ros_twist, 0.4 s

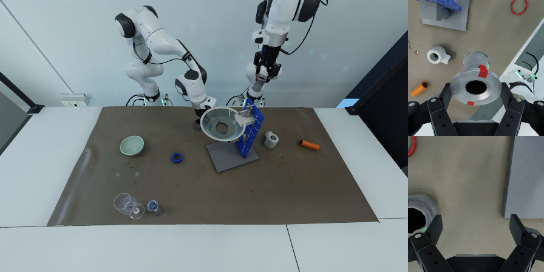R 406 8 101, 9 23 -97, 91 38 18, 87. L 335 280 396, -1 5 -100, -88 -48 -1, 72. Camera 1044 -33 878, -59 3 -81, 2 100 2

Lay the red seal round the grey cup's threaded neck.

right_twist: {linear: {x: -0.043, y: -0.069, z: -0.046}, angular: {x: 0.56, y: 0.46, z: 0.10}}
right_gripper: {position: 0.088}
left_twist: {linear: {x: 0.004, y: -0.160, z: 0.149}, angular: {x: 0.11, y: -0.09, z: -0.75}}
left_gripper: {position: 0.032}
